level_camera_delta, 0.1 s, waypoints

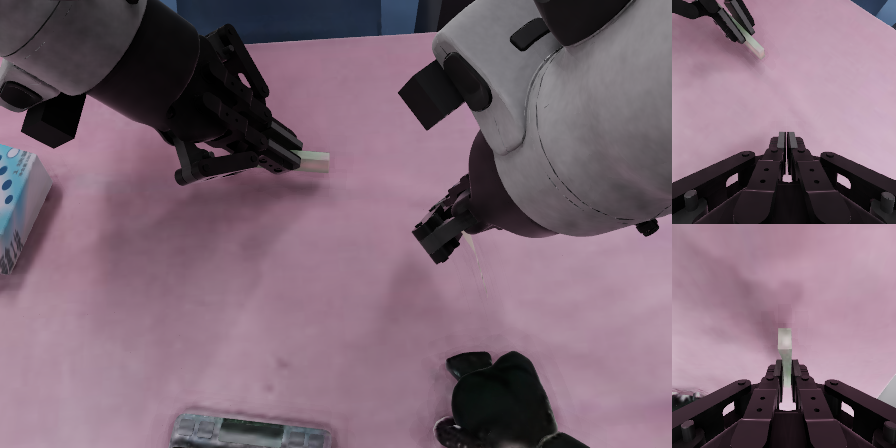R -41 503 310, 64 76 -5, 9 0 100, 7. L 88 479 245, -22 94 27, 76 0 65, 2. Camera 542, 1 90 44, 100 -1 0

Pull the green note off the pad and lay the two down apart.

R494498498500501501493 L507499504499500500498
